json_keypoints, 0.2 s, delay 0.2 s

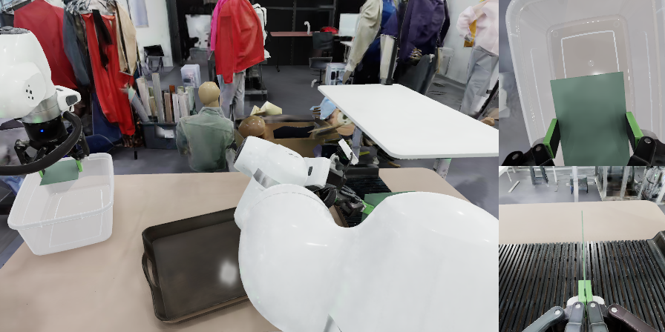R 493 -272 83, 1 -89 -46, -100 -2 0, 2. L 591 476 147, 22 8 -97, 33 -94 0, 80. Camera -135 33 533, 89 -3 -46, -4 -100 0
{"right": {"points": [491.3, -165.9, 138.2, 503.8, -272.3, 83.0, 482.0, -272.7, 83.1]}, "left": {"points": [564.5, 467.0, 263.4, 607.9, 429.3, 146.8, 574.9, 523.6, 146.9]}}

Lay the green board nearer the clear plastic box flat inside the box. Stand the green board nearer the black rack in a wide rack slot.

{"right": {"points": [491.3, -164.7, 131.8, 503.0, -271.3, 77.2, 482.6, -271.6, 77.2]}, "left": {"points": [564.4, 465.6, 262.4, 601.3, 446.1, 146.0, 581.4, 503.0, 145.7]}}
